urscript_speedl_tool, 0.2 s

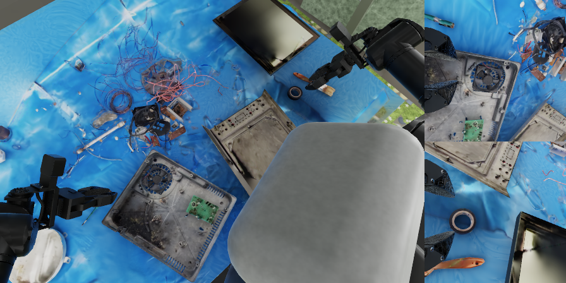R 385 836 522, -51 86 -3, 47 30 83, 54. L -318 763 86, 43 86 28, 88 -33 -34, 31. Camera 931, 0 95 32, 100 0 0

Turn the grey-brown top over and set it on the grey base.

speedl(in_tool([0.001, -0.153, 0.122, 0.56, -0.16, 0.18]), a=5) # right
rq_move(102) # right
speedl(in_tool([0.000, 0.000, 0.000, 0.00, 0.00, 0.00]), a=5) # left
rq_move(171) # left
